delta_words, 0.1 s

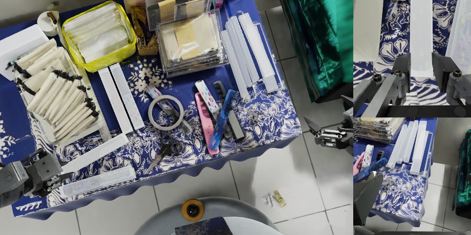R 328 963 217, -40 61 68, 87 2 49, 98. L -271 1108 90, 46 84 27, 51 0 -86, 27. Camera 1153, 0 98 20, 100 0 0

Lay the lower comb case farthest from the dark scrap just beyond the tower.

L left 14 down 6 near 2 cw 9 close 27
